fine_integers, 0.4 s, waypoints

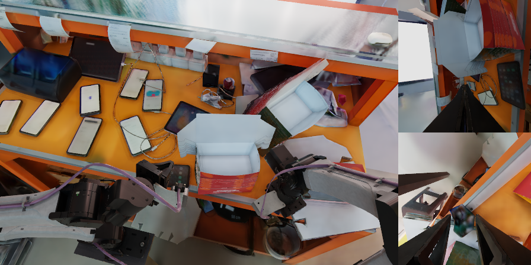R 205 -149 30, -1 -1 -100, 76 65 -2, 43. L 172 178 226, 87 -32 -38, -39 5 -92, 0. Camera -97 37 812, 54 12 -83, 22 -97 0
20529,-14921,3007,-13127,-28484,251,4250,17172,17765,22622,-13382,17548,-12415,0

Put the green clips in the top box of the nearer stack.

24268,-12640,18799,-15386,-27357,-1420,3864,17169,17770,22623,-13373,17551,-12389,0
